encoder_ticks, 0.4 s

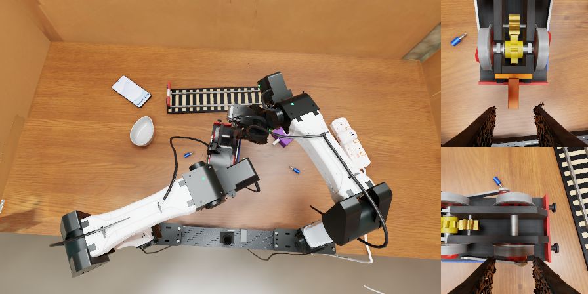R joints 25 97 86 -61 -28 -55, 310 -22 197, 4 54 -84, 100 -10 -1, 29. L joints -62 79 71 -70 -16 -55, 168 35 195, 35 -5 -94, -9 -100 2, 31. Camera 28 31 901, 31 1 -95, 5 -100 1
2337,3152,3030,1359,1727,1421,29,1345,2944,2857,1253,1864,1418,31

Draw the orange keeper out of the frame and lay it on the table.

2346,3148,2979,1425,1720,1439,29,1355,2952,2799,1311,1859,1436,32
